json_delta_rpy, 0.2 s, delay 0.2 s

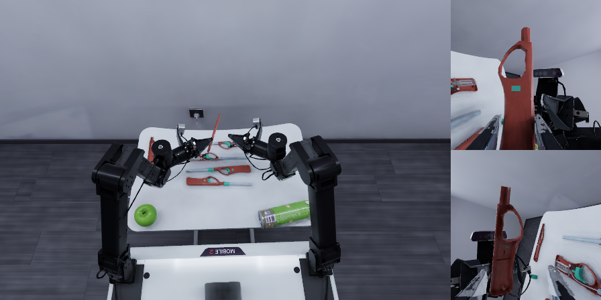R 440 -50 150, 50 87 -7, 28 -24 -93, 55. L 425 36 154, 50 -87 -7, -27 -23 94, 29. Camera -96 -13 996, 50 -1 -87, -4 -100 -1

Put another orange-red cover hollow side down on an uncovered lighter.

{"right": {"position": {"x": -0.8, "y": -5.4, "z": -8.8}, "rotation": {"roll": -4.7, "pitch": -4.4, "yaw": 4.7}, "grip": 0.60}, "left": {"position": {"x": 1.2, "y": 5.6, "z": -8.9}, "rotation": {"roll": 4.8, "pitch": -4.7, "yaw": -5.2}, "grip": 0.19}}
